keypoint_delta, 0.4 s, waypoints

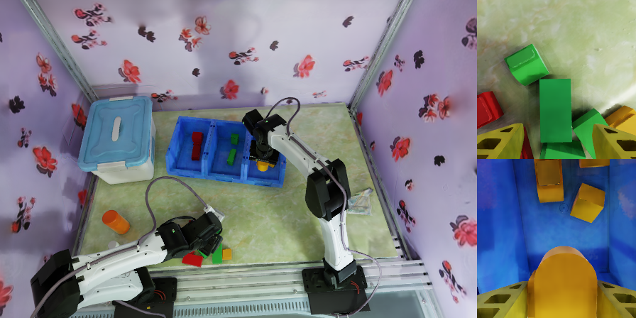R 79 836 516, 2 98 18, 98 1 -21, 43. L -110 881 251, 23 90 37, 84 1 -54, 48. Camera 953, -1 85 53, 100 2 0

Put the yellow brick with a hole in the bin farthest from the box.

R505502505550499499466498514 L495500496507496504497497507
